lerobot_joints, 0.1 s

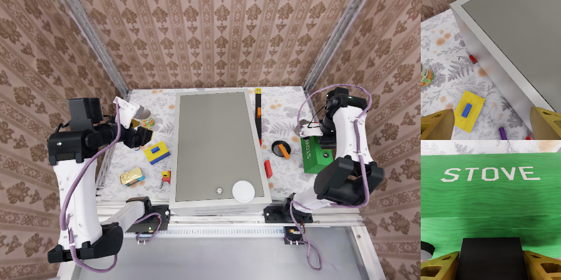R joints -21 89 86 -80 17 -103, 260 -447 193, 2 -31 -95, 99 -12 6, 46. L joints 2 60 89 -77 28 27, 233 249 343, 62 -40 -67, -54 -84 1, 59. Camera -108 3 845, 50 3 -87, 0 -100 -3
{"right_j1.pos": -20.6, "right_j2.pos": 88.8, "right_j3.pos": 86.1, "right_j4.pos": -80.0, "right_j5.pos": 16.8, "right_j6.pos": -102.7, "right_grip.pos": 49, "left_j1.pos": 2.3, "left_j2.pos": 60.3, "left_j3.pos": 88.9, "left_j4.pos": -76.9, "left_j5.pos": 27.8, "left_j6.pos": 27.3, "left_grip.pos": 64}

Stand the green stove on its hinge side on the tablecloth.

{"right_j1.pos": -20.8, "right_j2.pos": 88.9, "right_j3.pos": 85.5, "right_j4.pos": -81.8, "right_j5.pos": 17.2, "right_j6.pos": -102.4, "right_grip.pos": 0, "left_j1.pos": 2.3, "left_j2.pos": 60.3, "left_j3.pos": 88.9, "left_j4.pos": -76.9, "left_j5.pos": 27.8, "left_j6.pos": 27.3, "left_grip.pos": 65}
